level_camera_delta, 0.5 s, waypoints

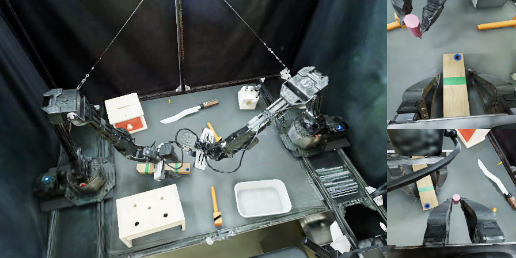R -21 803 521, -59 67 45, 27 -37 89, 13. L -68 890 480, 80 61 0, -1 1 -100, 57. Camera 905, -1 79 61, 100 1 0

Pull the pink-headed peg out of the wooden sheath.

R514517557519451450487 L500500500500500500501
